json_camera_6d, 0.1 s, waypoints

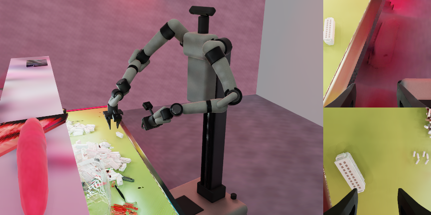R -269 110 1906, -1 94 35, -93 12 -35, 39. L -87 100 1862, -48 32 82, 81 -21 55, 39. Base. Camera 825, 0 -94 -34
{"right": {"position": [-0.269, 0.110, 1.906], "rotation": [0.366, 0.324, -0.872, -0.930, 0.120, -0.346], "gripper": 0.039}, "left": {"position": [-0.087, 0.100, 1.862], "rotation": [-0.342, -0.926, 0.157, 0.810, -0.207, 0.549], "gripper": 0.039}, "base": [0.000, 0.000, 0.000]}

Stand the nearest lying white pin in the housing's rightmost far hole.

{"right": {"position": [-0.279, 0.123, 1.901], "rotation": [0.361, 0.317, -0.877, -0.932, 0.129, -0.338], "gripper": 0.007}, "left": {"position": [-0.087, 0.100, 1.862], "rotation": [-0.343, -0.926, 0.155, 0.809, -0.207, 0.551], "gripper": 0.033}, "base": [-0.001, 0.000, -0.001]}
